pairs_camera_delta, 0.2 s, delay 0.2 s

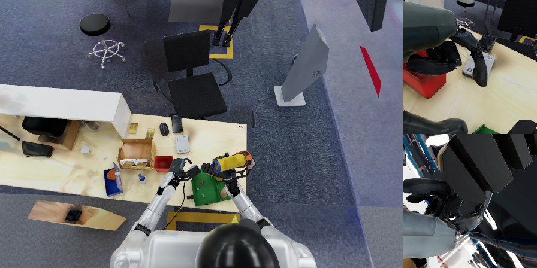R 129 132 982, -8 -15 -99, -26 -95 17, 54, tips 23 86 132, 2 163 142, -23 94 76, -48 99 82, -69 120 74. L -57 187 1231, 64 16 76, 10 95 -28, 39, tips 20 -61 78, 10 -142 140, -18 -101 65, -33 -120 76, -54 -128 64. Camera 1357, 2 -45 -89

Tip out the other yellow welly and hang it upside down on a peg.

R: position x=+0 y=+0 z=+0 grip=-49 thumb thumb_x=+0 thumb_y=+0 thumb_z=+0 index index_x=+0 index_y=+0 index_z=+0 ring ring_x=+0 ring_y=+0 ring_z=+0 | L: position x=+48 y=+86 z=+78 rotation rx=-5.7 ry=-18.7 rz=+10.7 grip=-2 middle middle_x=+0 middle_y=+0 middle_z=+0
